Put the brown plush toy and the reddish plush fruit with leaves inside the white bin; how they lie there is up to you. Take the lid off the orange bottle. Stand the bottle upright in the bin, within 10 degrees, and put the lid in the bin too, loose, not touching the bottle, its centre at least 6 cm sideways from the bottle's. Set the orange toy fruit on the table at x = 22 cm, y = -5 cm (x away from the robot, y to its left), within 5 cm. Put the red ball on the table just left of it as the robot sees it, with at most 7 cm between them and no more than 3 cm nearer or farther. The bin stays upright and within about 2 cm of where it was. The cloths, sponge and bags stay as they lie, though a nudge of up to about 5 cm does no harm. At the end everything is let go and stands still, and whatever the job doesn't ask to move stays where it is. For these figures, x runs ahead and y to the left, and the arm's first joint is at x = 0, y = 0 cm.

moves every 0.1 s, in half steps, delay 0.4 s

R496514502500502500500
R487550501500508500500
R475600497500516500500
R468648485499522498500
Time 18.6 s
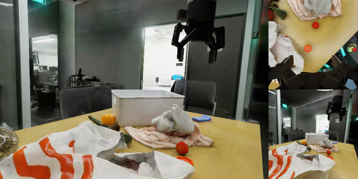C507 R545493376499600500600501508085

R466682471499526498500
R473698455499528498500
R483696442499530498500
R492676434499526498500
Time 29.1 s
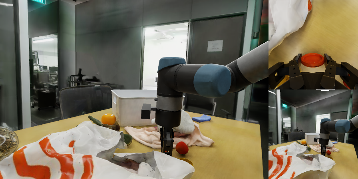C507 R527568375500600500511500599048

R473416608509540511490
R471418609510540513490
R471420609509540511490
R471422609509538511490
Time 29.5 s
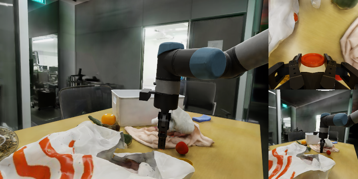C507 R525557383497600502521498598048

R471422609509538511490
R472424611510538513490
R470424612510540513490
R471424613509540511490
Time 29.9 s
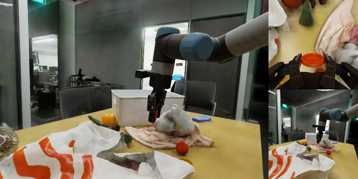C507 R520542402491599510544495589048

R471424613509540511490
R474426612509540511490
R476432605509540511490
R479436597509540511490
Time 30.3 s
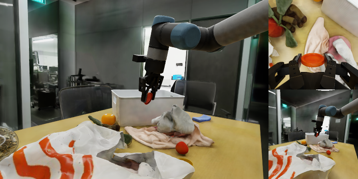C507 R515528422488597519565494576048

R488462561507526506490
R498484527503512501490
hold
hold
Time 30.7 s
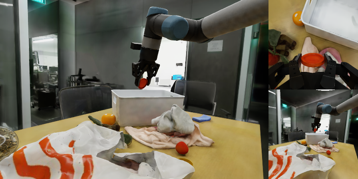C507 R509514443486595528584496555048

hold
hold
hold
hold
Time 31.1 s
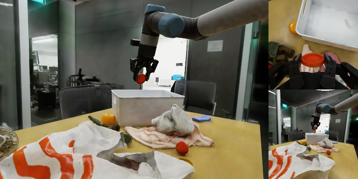C507 R508510449487594531588497548048

hold
R498510520
R495536571501506502490
R495578642504512505490
R504624699505518507490
R515662727505520507490
R529684726505522507490
R539686702505522507490
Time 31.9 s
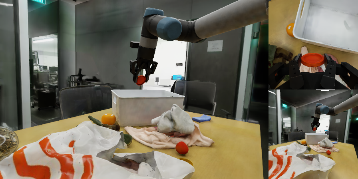C507 R508514456487594532589496546048

R541664658505518507490
R530612600502510506490
R514552544
R502512510
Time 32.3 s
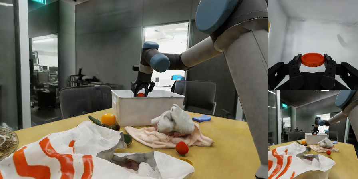C507 R512542495489592537594498534048

hold
hold
hold
R496512500
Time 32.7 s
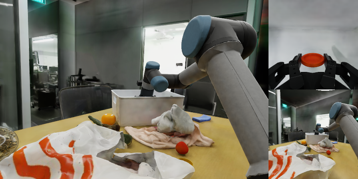C507 R517561512489591539596499528048

R496524500
R498534501
R497526499
R497520499
R499510498498500501522
R499506498498500501522
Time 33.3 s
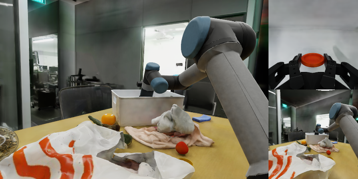C507 R516563512489591539596500528048

R499504498498500501522
R497502499500500500515
R500488494
R503472486
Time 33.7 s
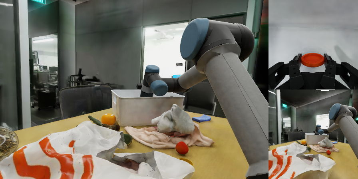C507 R516566512489591539596500528052

R502446469494502500515
R499428455488502498515
R489414435484504498513
R480410424483504496500
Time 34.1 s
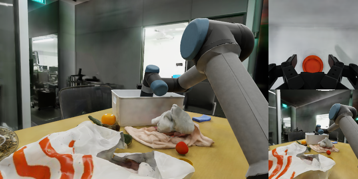C507 R516565512488591539596500528070

R473410414483504494500
R471412413481504495500
R467416410481504495500
R466416410481504495500
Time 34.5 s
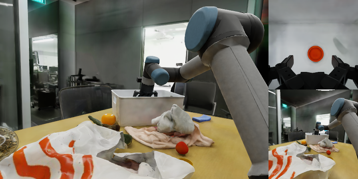C507 R516555505490594533596501527085

R462420407483502494500
R462420407483502494500
R464428413483504494500
R468432420481504495500
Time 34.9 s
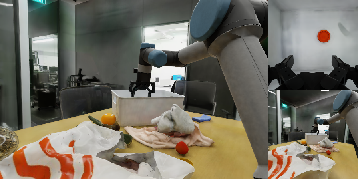C507 R511541489493598521597502524085

R480458450488502496500
R490478476
R498494496
R502494499
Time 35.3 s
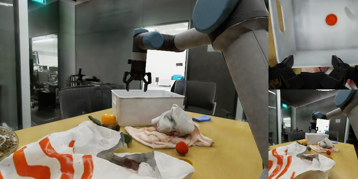C507 R504528473497600509597501522085

R501494497
R501494497
R500496500
hold
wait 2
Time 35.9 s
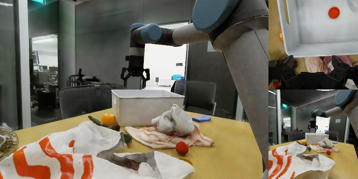C507 R502524467498600503598501521085

hold
R475516469497500499500
R416556390491502499500
R354602285482504499500
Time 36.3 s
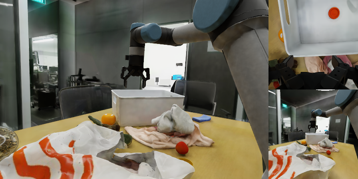C507 R502523467498600504598501521085

R386580326485502500500
R393586297483502496500
R415584291485502495500
R427576311487502495500
R465540387493502499500
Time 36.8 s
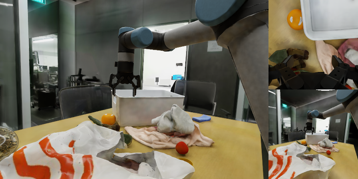C507 R486534445499600497598501520085

R487512462
R489510468
R495498498
hold
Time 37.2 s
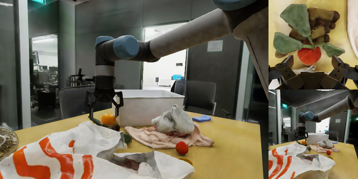C507 R473548413502599489598500519085

hold
hold
hold
hold
hold
